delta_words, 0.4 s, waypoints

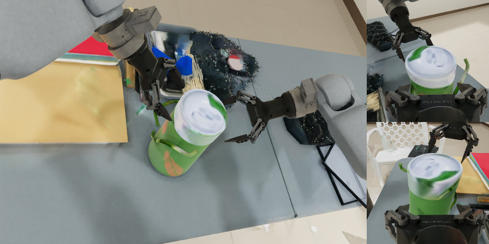R 369 617 373, -80 58 -18, -21 0 98, 101. L 234 576 379, 78 57 -24, -29 1 -96, 102. Camera 811, 35 81 47, 92 -40 0

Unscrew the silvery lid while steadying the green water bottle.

R left 1 down 1 away 5 ccw 1 open 1 L left 1 up 3 away 6 cw 1 tipleft 1 open 1
